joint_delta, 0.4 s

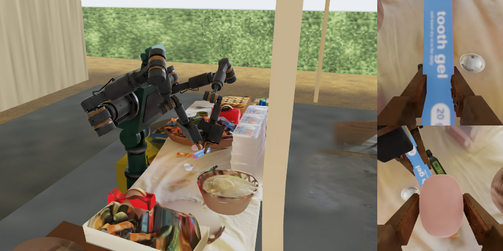R joints 40 90 130 119 53 -27 -85, 328 -63 176, 29 31 -91, 72 -70 -1, 37. L joints -32 85 25 -100 -126 38 35, 341 1 123, -17 -47 -87, -94 35 -1, 18. Camera 865 -1682 906, -32 88 -34, 94 34 0

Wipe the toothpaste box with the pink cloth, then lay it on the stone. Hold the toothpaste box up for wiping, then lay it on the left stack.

R465501481489431530466480 L500500500500500500500485
